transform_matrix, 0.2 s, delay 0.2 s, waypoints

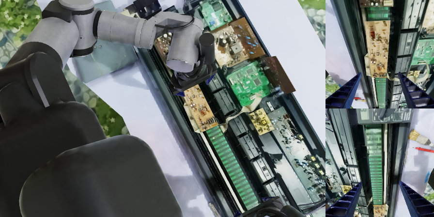R 333 -220 161, 7 9 -99, -100 0 -7, 77. L 354 164 151, 8 -17 -98, 100 0 8, 77. Camera 151 -15 1227, 8 15 -99, 89 -45 0
right matrix: 0.006 -0.997 0.073 0.333 -0.996 0.001 0.094 -0.220 -0.094 -0.073 -0.993 0.161; gripper: 0.077
left matrix: 0.017 0.997 0.076 0.354 0.985 -0.004 -0.172 0.164 -0.171 0.078 -0.982 0.151; gripper: 0.077

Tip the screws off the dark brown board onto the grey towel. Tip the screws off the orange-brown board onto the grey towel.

done
